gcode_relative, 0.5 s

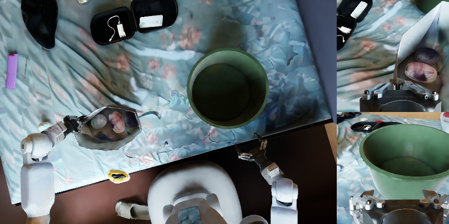R 290 -335 204, 76 21 -61, 26 -97 0, 103. L 582 350 268, 27 -43 -86, -92 -37 -11, 4. Camera 445 -63 1488, 5 3 -100, -27 -96 -5

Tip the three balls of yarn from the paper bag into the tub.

T2 G91 G1 X16.7 Y-114.0 Z82.2 A2.3 B-16.7 C-3.1 S0.0
